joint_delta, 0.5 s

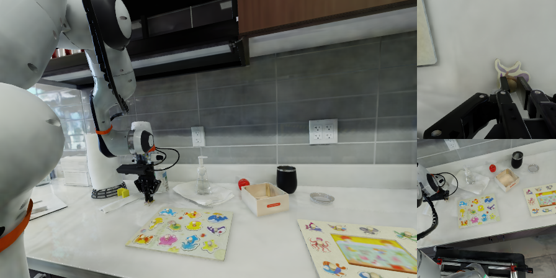R joints 22 30 6 -120 -6 150 25, 507 279 20, 0 0 -100, -13 99 0, 13. Camera -8 -313 352, 88 46 -11, 46 -89 -7

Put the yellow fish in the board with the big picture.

R492455505489510465502488
